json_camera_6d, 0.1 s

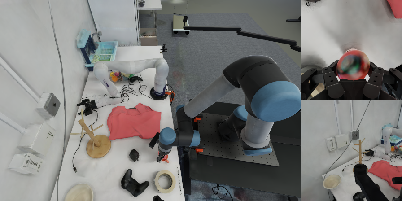R 78 337 922, 0 61 80, 55 -67 51, 49. Camera 1010, 0 -61 -80
{"arm": {"position": [0.078, 0.337, 0.922], "rotation": [-0.838, -0.435, 0.330, 0.546, -0.666, 0.508], "gripper": 0.049}}

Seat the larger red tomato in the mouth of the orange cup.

{"arm": {"position": [0.080, 0.343, 0.931], "rotation": [-0.839, -0.432, 0.331, 0.545, -0.666, 0.509], "gripper": 0.011}}
